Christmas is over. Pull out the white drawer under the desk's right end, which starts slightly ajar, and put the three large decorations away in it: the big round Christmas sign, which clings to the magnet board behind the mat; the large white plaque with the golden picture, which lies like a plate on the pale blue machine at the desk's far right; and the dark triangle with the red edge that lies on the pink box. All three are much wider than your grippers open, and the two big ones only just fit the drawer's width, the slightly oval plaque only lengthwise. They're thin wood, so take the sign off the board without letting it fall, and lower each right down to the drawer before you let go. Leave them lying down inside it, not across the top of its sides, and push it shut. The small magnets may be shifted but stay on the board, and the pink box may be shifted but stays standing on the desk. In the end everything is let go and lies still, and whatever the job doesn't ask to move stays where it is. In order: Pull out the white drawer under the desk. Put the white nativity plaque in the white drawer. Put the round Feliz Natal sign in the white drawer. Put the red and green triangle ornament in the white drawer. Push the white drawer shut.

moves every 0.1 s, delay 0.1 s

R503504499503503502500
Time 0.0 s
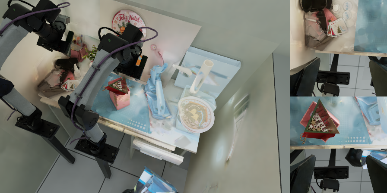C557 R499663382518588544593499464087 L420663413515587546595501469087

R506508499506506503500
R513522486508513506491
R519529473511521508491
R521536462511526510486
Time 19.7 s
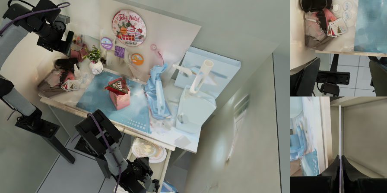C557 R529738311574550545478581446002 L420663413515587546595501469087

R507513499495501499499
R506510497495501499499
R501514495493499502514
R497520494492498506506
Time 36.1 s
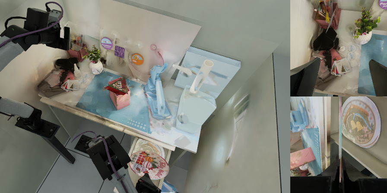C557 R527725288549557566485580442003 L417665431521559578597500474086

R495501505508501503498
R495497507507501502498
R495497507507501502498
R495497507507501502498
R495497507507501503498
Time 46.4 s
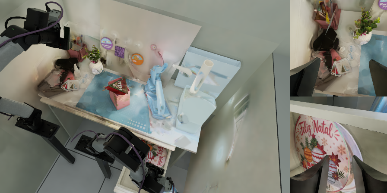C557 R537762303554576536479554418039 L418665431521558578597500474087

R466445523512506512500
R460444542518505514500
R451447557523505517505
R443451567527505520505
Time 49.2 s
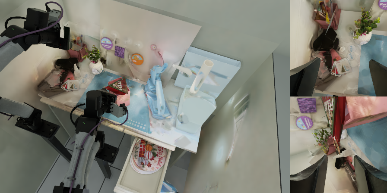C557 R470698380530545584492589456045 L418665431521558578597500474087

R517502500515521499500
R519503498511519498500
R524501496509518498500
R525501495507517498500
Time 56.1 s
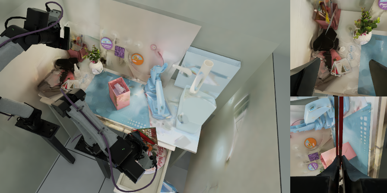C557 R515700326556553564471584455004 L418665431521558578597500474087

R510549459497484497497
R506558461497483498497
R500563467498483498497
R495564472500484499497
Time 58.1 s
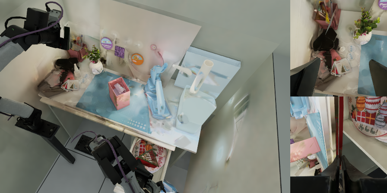C557 R518733307538550578483586453004 L418665431521558578597500474087

hold
R506506501499502500497
R511513501498504500497
R515522509500506503497
R518529520502507505497
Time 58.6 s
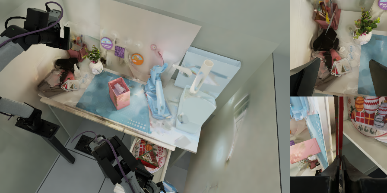C557 R519734307538551577481586452004 L418665431521558578597500474087

R518533527504508507497
R520534527504509506497
R519531519502508503497
R517528513501507500497
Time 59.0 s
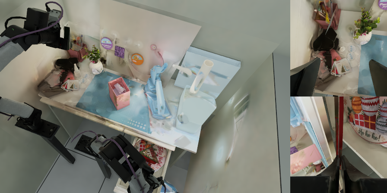C557 R520743315535553577469584456004 L418665431521558578597500474087

R514523509500505498497
R510520509500504496497
R507514509501502496497
R504509509502501496497
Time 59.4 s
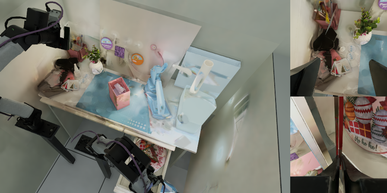C557 R522750319535554576464583457004 L418665431521558578597500474087

R505505506501501496497
R505502505501501496497
R507509499496501495514
R508516494491502495500
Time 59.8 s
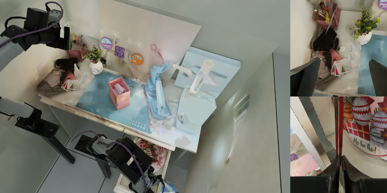C557 R522752319535554577464583458004 L418665431521558578597500474087

R507522493484501495505
R505526492479501497495
R507523492475499497500
R513518489471499494500
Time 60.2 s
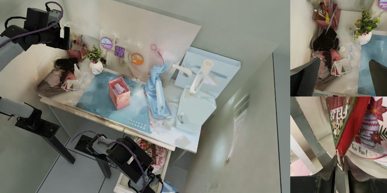C557 R520758320534561571462578451011 L418665431521558578597500474087

R518514487469499492509
R519513487469499492509
R516514489470498494514
R514514490471497495509
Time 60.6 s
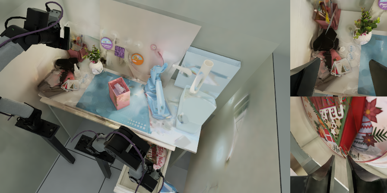C557 R520762321531576557465565432020 L418665431521558578597500474087

R507509487478497495508
R503504483484497495500
R500496477491499495500
R498491475494499495500
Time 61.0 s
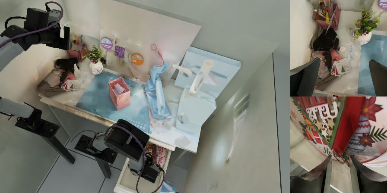C557 R518766321526585546468553421029 L418665431521558578597500474087

R499473474496498495500
R504457475496497494500
R515451471498494495500
R519454469502493499500
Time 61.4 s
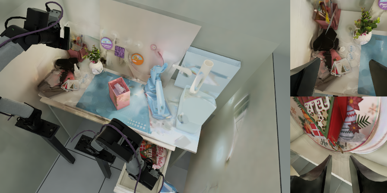C557 R517758314527585545467552421029 L418665431521558578597500474087

R518464467507491504500
R514471468510490508500
R499481464511491509491
R488486459510491508491
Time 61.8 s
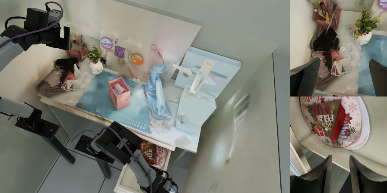C557 R527747301522585548471553421028 L418665431521558578597500474087

R475490449508493505487
R467494441505494503492
R464499438503494501490
R464502437501493500494
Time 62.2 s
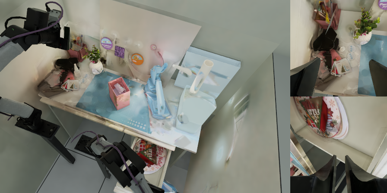C557 R524744281518582554469557424013 L418665431521558578597500474087

R472514443499493498495
R478524450497494497500
R485535467498495498500
R490542479498496499500
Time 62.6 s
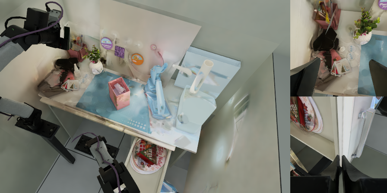C557 R518748261519582554470557423004 L418665431521558578597500474087

R493536490499497500496
R496528493499498499500
R499517490497498498500
R501511488495499497500
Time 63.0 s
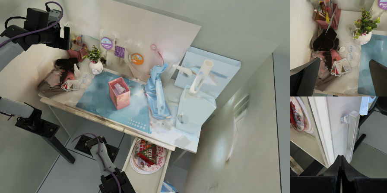C557 R515757261517580558470560426000 L418665431521558578597500474087

R501509489495499497500
R500509490495499498500
R500508491495499498500
R500508491496499498500
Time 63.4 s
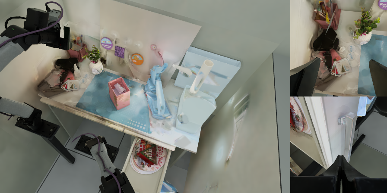C557 R515758260517580557471560425000 L418665431521558578597500474087

R500507492496499498500
R500506495
R500504497
R500503500
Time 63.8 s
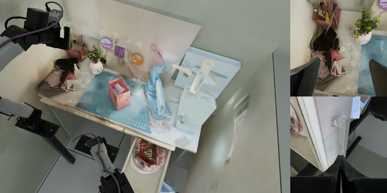C557 R516759258519582554472557423000 L418665431521558578597500474087

R499502502
R499501502
R499500502
R499500502
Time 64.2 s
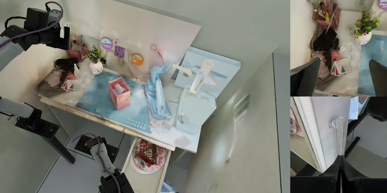C557 R515760257518582554473557422000 L418665431521558578597500474087

R499500502
R499500502
R499500502
R499499502
R499499502
R499499502
R499499502
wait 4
R503500502
R507501504499501500500
R512502512498502499500
R517503518497503498500
R527499527495503497500
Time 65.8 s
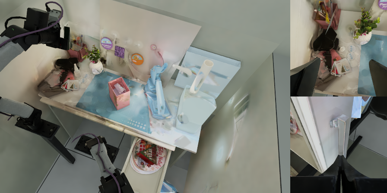C557 R514762261517581556471559425000 L418665431521558578597500474087

R538494528492502494500
R545489538493503493500
R550488552498504492500
R553487562501505492500
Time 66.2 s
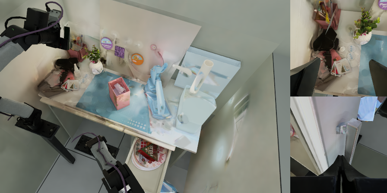C557 R516764272513585551472553420000 L418665431521558578597500474087

R554487567503506491500
R555486569504507490500
R554486569504508489500
R554486568505508490500
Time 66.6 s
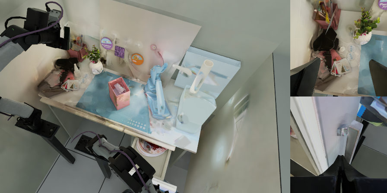C557 R523764291511586550473551418000 L418665431521558578597500474087

R554486568505508490500
R553485569506507490500
R552485569506507490500
R547485563507507491500
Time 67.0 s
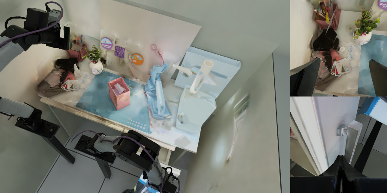C557 R530764311511587549472550418000 L418665431521558578597500474087

R542484557507507492500
R537484547507507492500
R533484540507507493500
R530484535507506492500
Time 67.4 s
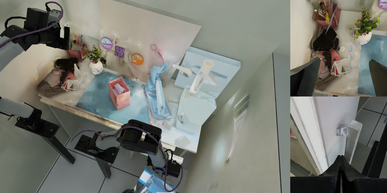C557 R536764325511587549471550418000 L418665431521558578597500474087

R528484532507505492500
R525485528507504492500
R523485525507503493500
R521485520507503493500
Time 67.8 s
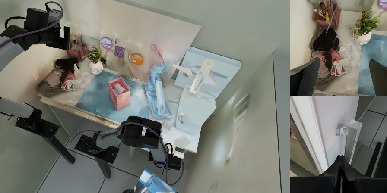C557 R537764331512587548471550418000 L418665431521558578597500474087

R520485520508503493500
R520485520508503493500
R520485520507503493500
R514484514508501494500
R507483508508500495500
R501479495509500496514
R494475482509500497507
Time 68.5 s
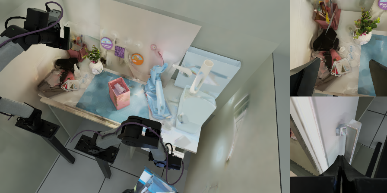C557 R537764331511586549471550418001 L418665431521558578597500474087

R492468476508500497529
R492466470502499497525
R500461472500498494540
R506457474499497491528
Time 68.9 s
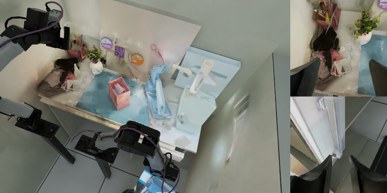C557 R531759324509582556465555424034 L418665431521558578597500474087

R509459474498497491540
R508462474498498491525
R511469479498499491522
R513474483497500491509
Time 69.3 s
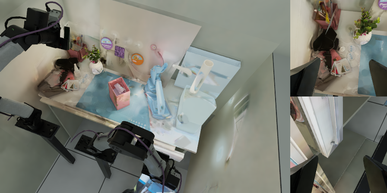C557 R531751317512582556468556424080 L418665431521558578597500474087

R514479489497499492506
R515482492497499492500
R516484492497499492500
R516484493497500492500
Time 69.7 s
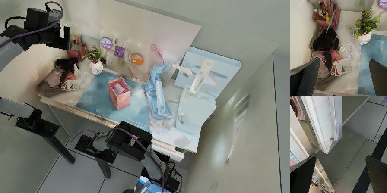C557 R530749315512582556468557424086 L418665431521558578597500474087

R516484493497500492500
R516485493497500492500
R514486493497500493500
R510491496498500495500
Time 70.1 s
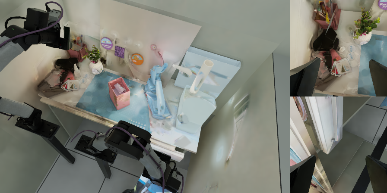C557 R533747314515582555471556423086 L418665431521558578597500474087

R504497499
hold
hold
hold
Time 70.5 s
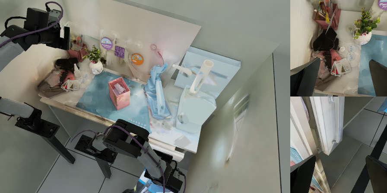C557 R534745313518583553472556422086 L418665431521558578597500474087

hold
hold
hold
hold
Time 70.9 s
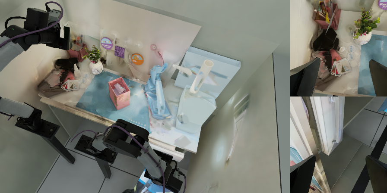C557 R534745313518583554472556422086 L418665431521558578597500474087

hold
hold
hold
hold
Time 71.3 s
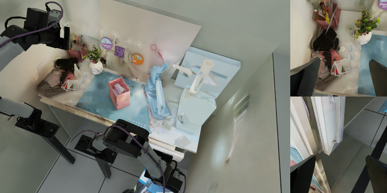C557 R535745313518582554472557422086 L418665431521558578597500474087

hold
hold
hold
hold
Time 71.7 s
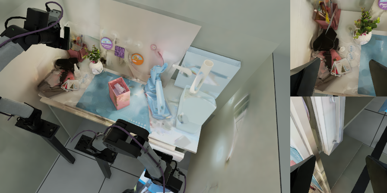C557 R535745313518582554472557422086 L418665431521558578597500474087

done
